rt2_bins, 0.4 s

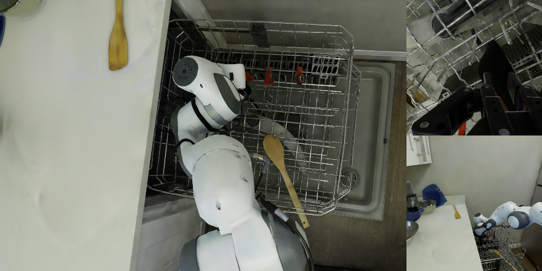R 704 206 -314, 8 -19 -98, 64 76 -9, 24. Camera 455 0 856, 8 25 -96, 3 -97 -25

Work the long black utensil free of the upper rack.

0 128 127 127 128 128 127 255
